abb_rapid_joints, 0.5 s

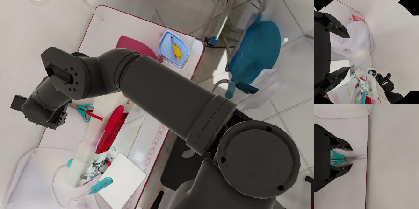R joints 98 -169 -70 -53 -139 26 -43, 604 -50 52, 38 1 -93, 3 -100 0, 54. L joints 54 8 46 -159 23 47 -35, 272 332 214, 80 -22 -56, -26 -96 0, 108. Camera 96 -239 816, 18 3 -98, -90 -40 -18
T_ROB_R: MoveAbsJ [97.9,-169.3,-69.6,-53.1,-138.6,26.4,-42.5], vmax, fine, tool0;
T_ROB_R: g_MoveTo 54.5;
T_ROB_L: MoveAbsJ [54.5,7.7,45.6,-159.5,23.4,47.2,-34.7], vmax, fine, tool0;
T_ROB_L: g_MoveTo 108.0;

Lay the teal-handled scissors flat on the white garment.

T_ROB_R: MoveAbsJ [101.1,-173.3,-67.5,-45.1,-136.0,27.6,-37.0], vmax, fine, tool0;
T_ROB_R: g_MoveTo 55.1;
